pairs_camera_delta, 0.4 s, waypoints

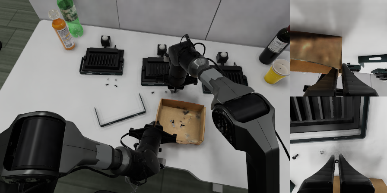R 111 -27 771, 2 45 89, 100 7 -6, 6. L 36 98 685, 18 -32 93, -98 -12 15, 6. Camera 705, 0 -45 -89

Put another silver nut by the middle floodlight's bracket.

R: position x=-1 y=+2 z=+15 rotation rx=+0.0 ry=-0.4 rz=+0.1 grip=-6 | L: position x=+0 y=+0 z=+0 rotation rx=+0.1 ry=+0.0 rz=+0.0 grip=-3
